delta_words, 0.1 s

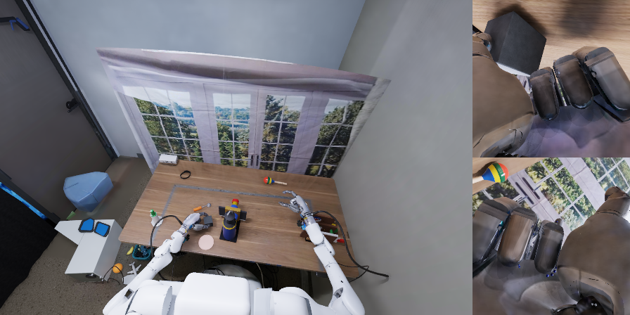R 317 1038 661, -86 34 40, -42 1 -91, 70, tips -56 -129 228, -51 -212 228, -17 -148 123, 4 -150 118, 19 -160 112. L -143 1240 604, 62 77 16, -26 1 96, 47, tips -72 132 225, -74 192 225, -34 144 124, -13 145 122, 3 152 113. Camera 1280, 3 72 69, 100 -4 0

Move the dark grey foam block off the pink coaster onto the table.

R right 0 open 3t500499500i500501500l500500500 L right 2 down 11 away 1 tipaway 0 close 47m500500500
